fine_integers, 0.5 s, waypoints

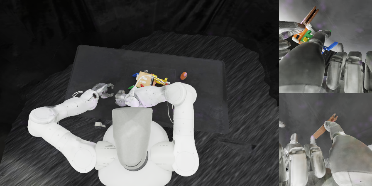R 372 101 92, 51 4 -86, 7 -100 0, 38, tips -47 -73 200, -46 -121 201, -24 -78 98, -3 -82 92, 18 -87 80. L 429 189 77, 8 -50 -86, 99 11 2, 31, tips -46 73 197, -45 112 197, -25 75 101, -5 78 96, 15 80 86. Camera 42 -27 1288, 30 1 -96, 2 -100 -1
37191,10060,9233,-30081,-1098,-8261,3768,-4728,-7296,19956,-4596,-12107,20062,-2361,-7798,9817,-262,-8159,9188,1753,-8665,8025,42860,18891,7688,18032,20047,-4600,3143,-4557,7285,19729,-4479,11198,19721,-2542,7489,10056,-518,7759,9597,1522,8040,8579

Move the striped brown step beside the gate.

37180,10060,9832,-30082,-1102,-8260,0,-4728,-7295,19956,-4596,-12107,20062,-2362,-7800,9815,-267,-8167,9178,1753,-8666,8024,51660,23621,21103,12305,17812,-7144,3383,-4528,7348,19708,-4477,11192,19719,-2544,7492,10053,-518,7760,9597,1516,8051,8569
